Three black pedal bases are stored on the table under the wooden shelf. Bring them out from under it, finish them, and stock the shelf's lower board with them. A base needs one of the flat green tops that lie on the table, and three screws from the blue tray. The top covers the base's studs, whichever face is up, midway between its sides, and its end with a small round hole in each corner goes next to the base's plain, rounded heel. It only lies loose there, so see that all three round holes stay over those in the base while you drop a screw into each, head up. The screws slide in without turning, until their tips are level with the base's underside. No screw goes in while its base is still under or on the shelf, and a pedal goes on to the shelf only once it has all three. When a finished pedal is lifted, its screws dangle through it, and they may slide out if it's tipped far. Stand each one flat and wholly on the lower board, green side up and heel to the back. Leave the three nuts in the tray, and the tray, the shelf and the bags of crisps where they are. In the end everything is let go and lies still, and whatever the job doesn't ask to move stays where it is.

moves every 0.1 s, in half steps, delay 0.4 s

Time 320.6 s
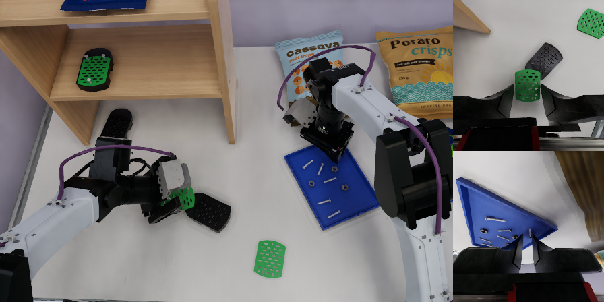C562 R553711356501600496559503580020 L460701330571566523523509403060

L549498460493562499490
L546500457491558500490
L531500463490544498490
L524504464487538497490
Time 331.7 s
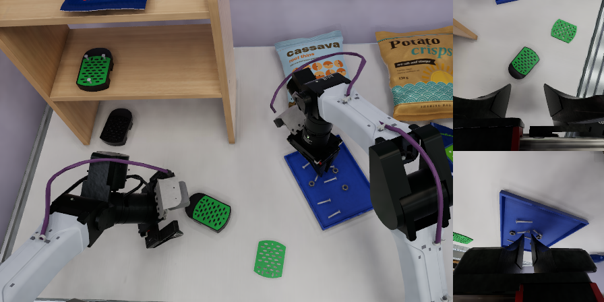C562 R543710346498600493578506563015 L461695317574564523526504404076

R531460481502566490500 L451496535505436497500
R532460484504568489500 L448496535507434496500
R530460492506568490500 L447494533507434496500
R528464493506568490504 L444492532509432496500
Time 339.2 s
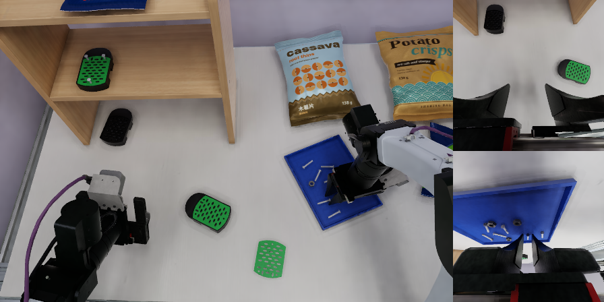C562 R547711326490599497528500404018 L433694318512556582599500486082

R499506498497502499500
R499512498496502500500
R499510498
R500506500
R499506498497500499482
R501506497497500499482
R500506496497500499490
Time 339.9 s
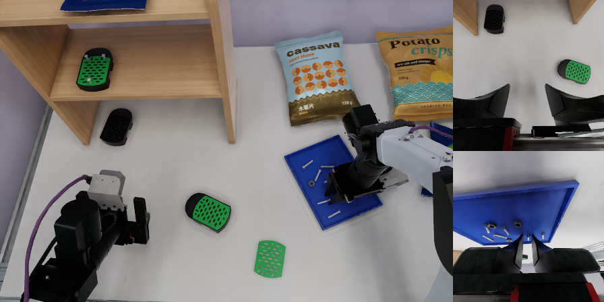C562 R547711327489599496528499404018 L433694318512556582599500486082

R502506495497500499494
R502506495497500499494
R502506495497500499494
R500490496504500500494
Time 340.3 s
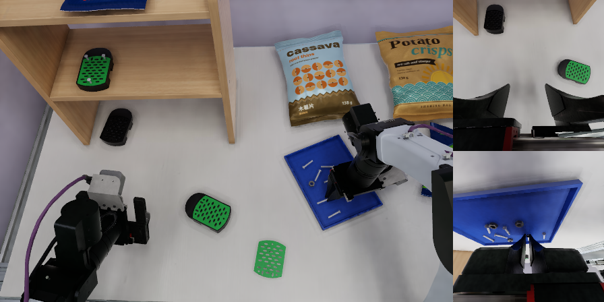C562 R546711327489599496528499404006 L433694318512556582599500486082

R500476496509500500494
R501450497519500502494
R501424497527500505494
R487416500531488496494
R472420502530474488494
R461448497522462476494
R452464492516454470494
R456468497519454466494
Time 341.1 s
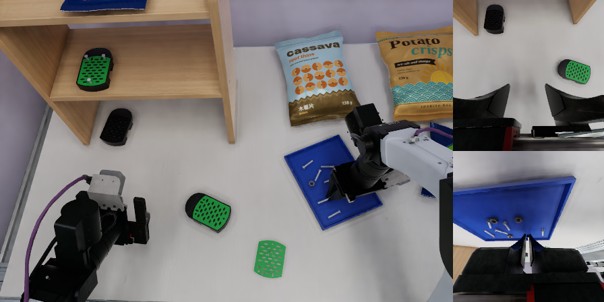C562 R546707327488599502528505404006 L433694318512556582599500486082

R462474499518454464494
R465478497518454464494
R464480500520454463494
R464478500524454466494
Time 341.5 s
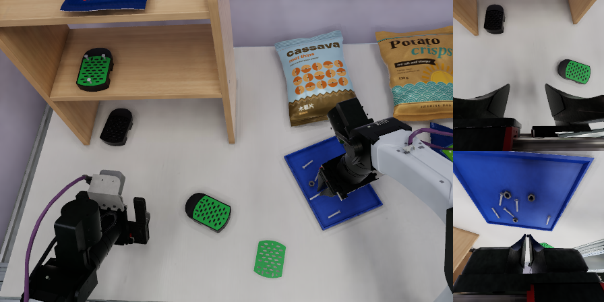C562 R540700327494599511545513411006 L433694318512556582599500486082

R463476502526454467494
R464474504527454469494
R462472510530456470494
R458470514533454473494
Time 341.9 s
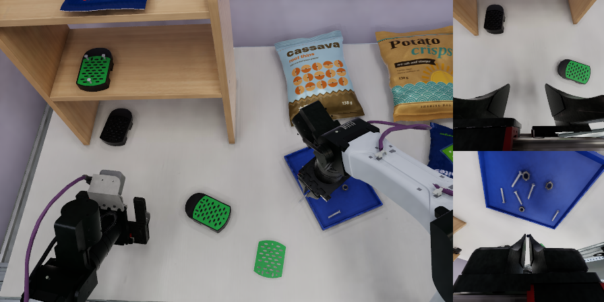C562 R532698327505598519566511425006 L433694318512556582599500486082

R455466518537454475494
R452462519540454478494
R451460522542454482494
R448456521546454484494
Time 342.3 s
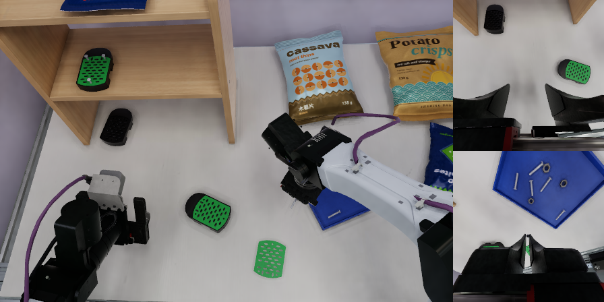C562 R527697325512595530582507444006 L433694318512556582599500486082

R450454520547454486494
R450454516546454489494
R450444516547456492494
R444436518550456498494
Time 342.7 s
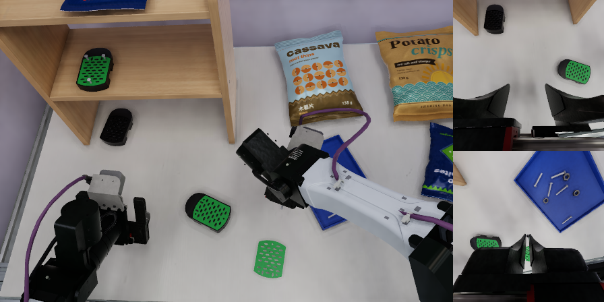C562 R519695325512589545594505466006 L433694318512556582599500486082

R442432517552454501494
R439432517553454503494
R437430517552454506494
R435428517552454510494
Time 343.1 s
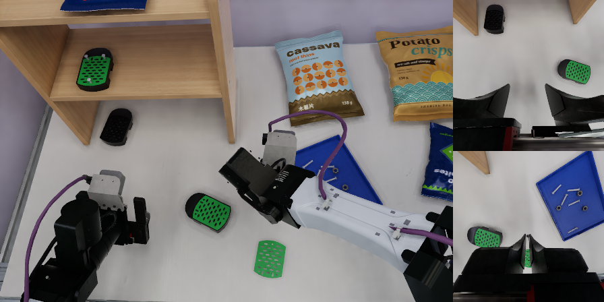C562 R512695326505581559599501489006 L433694318512556582599500486082

R432424516552454515494
R429420515552454519494
R423416511552452524494
R417414507549450527494
